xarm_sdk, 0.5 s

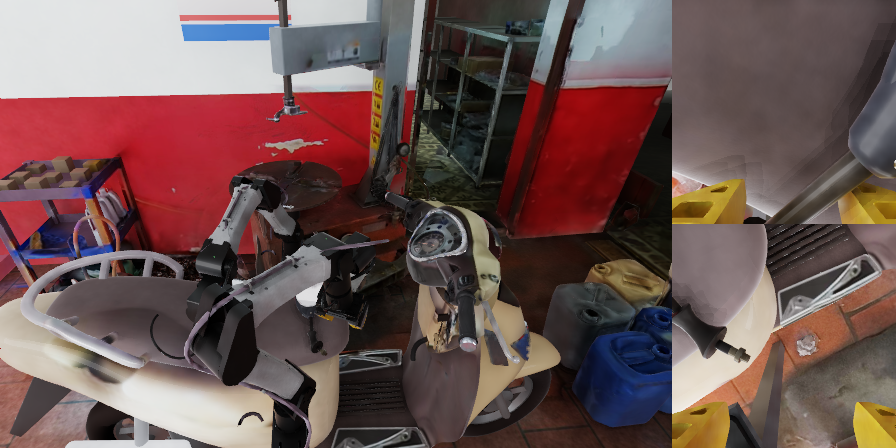R 130 -167 161, 12 23 -97, 89 -46 0, 52. L -156 -82 39, 1 0 -100, 75 66 1, 38. Camera 57 -787 817, 8 84 -53, 100 -9 0
right.set_servo_cartesian([130.2, -166.9, 160.7, -179.8, -15.0, 62.6])
right.set_gripper_position(475)
left.set_servo_cartesian([-155.6, -82.3, 38.6, 179.5, 0.5, 131.5])
left.set_gripper_position(348)

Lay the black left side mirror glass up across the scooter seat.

right.set_servo_cartesian([130.2, -166.9, 160.7, -179.7, -15.0, 62.7])
right.set_gripper_position(477)
left.set_servo_cartesian([-168.3, -79.4, 59.3, 179.1, 0.2, 130.0])
left.set_gripper_position(356)
